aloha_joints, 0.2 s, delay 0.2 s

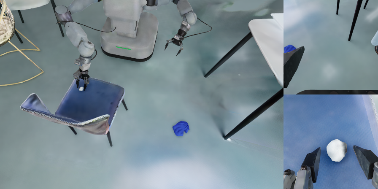R joints 25 66 -59 70 141 -24 71, 721 -133 455, 51 -13 -85, -24 -97 0, 54. L joints 133 -50 -110 -122 -52 33 51, 304 451 530, 76 -32 -57, -39 -92 0, 101. Camera 1358 371 1610, -51 -5 -86, -19 98 6
[2.329, -0.881, -1.919, -2.125, -0.908, 0.583, 0.896, 1.00, 0.442, 1.144, -1.034, 1.225, 2.465, -0.419, 1.236, 0.54]

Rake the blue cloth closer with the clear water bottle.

[2.329, -0.881, -1.919, -2.125, -0.908, 0.583, 0.896, 1.00, 0.516, 1.057, -1.036, 1.382, 2.549, -0.392, 1.319, 0.55]
